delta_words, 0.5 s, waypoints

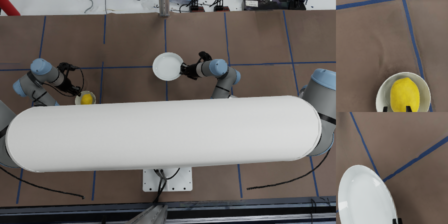R 59 1337 654, -54 79 30, 69 61 -38, 4. L -526 1325 524, 19 98 -5, 95 -19 -23, 30. Camera 1437, -1 95 30, 100 1 0

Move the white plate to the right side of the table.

R right 191 down 34 away 5 close 4 L right 0 close 1
